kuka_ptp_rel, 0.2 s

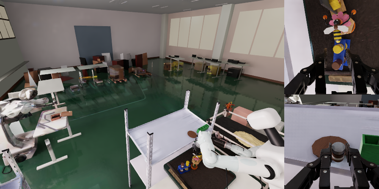R joints 50 -61 -72 82 -79 44 34, 615 -80 353, 95 30 -3, 30 -95 3, 23. L joints -108 50 72 -83 -85 -77 147, 499 157 302, 30 -32 -90, -94 8 -34, 33. Camera -117 1122 1421, 79 -45 -42, -49 -87 0

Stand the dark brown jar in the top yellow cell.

R: PTP_REL {A1 -3.14, A2 4.50, A3 -3.75, A4 -0.78, A5 -10.09, A6 1.40, A7 10.40}
R: GRIP(0.0)
L: GRIP(33.2)
